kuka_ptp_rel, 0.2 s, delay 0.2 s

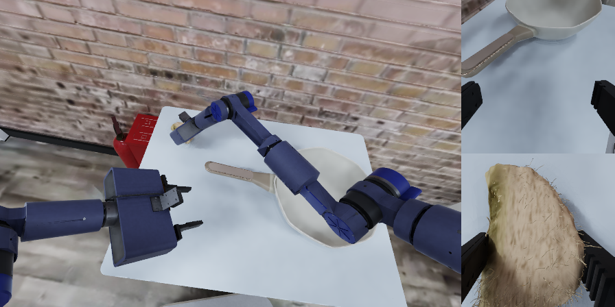R joints -4 104 64 -38 16 52 -13, 812 29 34, 45 33 -83, 61 -79 1, 49. L joints 24 94 -47 -116 -36 85 14, 476 14 217, 20 -76 -61, -97 -25 -1, 69. Base. Head -9 59. Camera 328 -12 660, 51 -14 -85, -13 -99 9

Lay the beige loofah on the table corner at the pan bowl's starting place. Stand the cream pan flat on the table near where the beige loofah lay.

R: PTP_REL {A1 0.00, A2 0.12, A3 0.19, A4 0.73, A5 -0.05, A6 -0.64, A7 -0.27}
R: GRIP(6.7)
L: GRIP(70.1)
